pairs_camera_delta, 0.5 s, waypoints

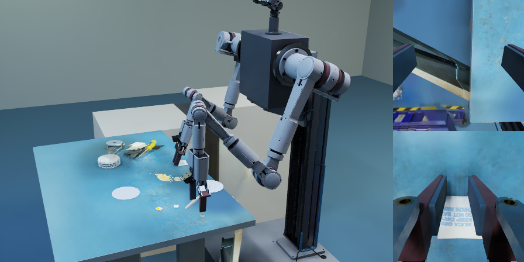R -95 140 2139, -32 92 25, -25 -33 91, 21. L 4 247 1529, -2 94 34, -37 -32 87, 78. Camera 883, 0 -94 -34

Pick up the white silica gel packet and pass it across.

R: position x=+30 y=-2 z=+8 rotation rx=+1.4 ry=+0.0 rz=-6.2 grip=-1
